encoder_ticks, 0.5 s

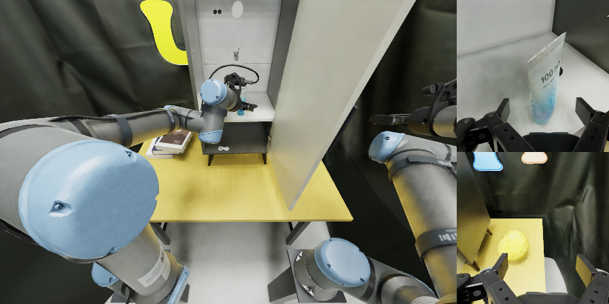R joints -117 -60 -127 -27 113 -15, 375 -541 434, 85 1 -52, 0 -100 -1, 88. L joints -110 -96 -107 -12 86 2, 585 -58 363, 74 -35 -58, -42 -91 1, 88. Camera -114 -1 759, 71 0 -71, 0 -100 0
722,1367,605,1736,3332,1876,88,793,953,829,1915,3029,2066,88

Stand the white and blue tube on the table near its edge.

722,1367,605,1736,3332,1876,88,792,949,832,1917,3029,2066,48
